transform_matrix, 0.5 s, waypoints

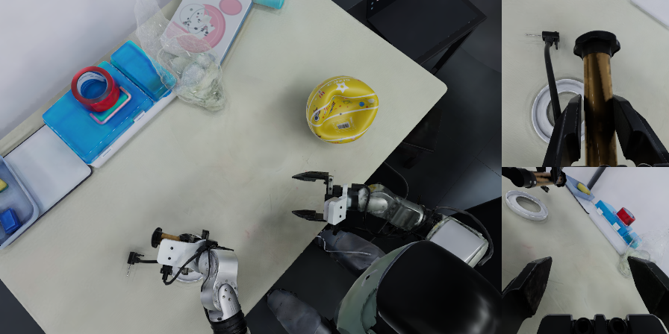R 256 -70 144, 79 58 -21, 57 -56 60, 79. L 373 185 111, 63 18 -75, 51 -83 23, 26. Camera 189 139 977, 21 -21 -95, -72 -70 -1
right matrix: -0.229 0.572 0.788 0.256 0.588 -0.564 0.580 -0.070 0.776 0.596 -0.208 0.144; gripper: 0.079
left matrix: 0.585 0.505 0.634 0.373 0.524 -0.833 0.180 0.185 0.619 0.227 -0.752 0.111; gripper: 0.026

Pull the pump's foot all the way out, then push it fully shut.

right matrix: -0.229 0.572 0.788 0.256 0.588 -0.564 0.580 -0.070 0.776 0.596 -0.206 0.144; gripper: 0.080
left matrix: 0.630 0.506 0.589 0.369 0.468 -0.853 0.231 0.215 0.619 0.130 -0.774 0.068; gripper: 0.001
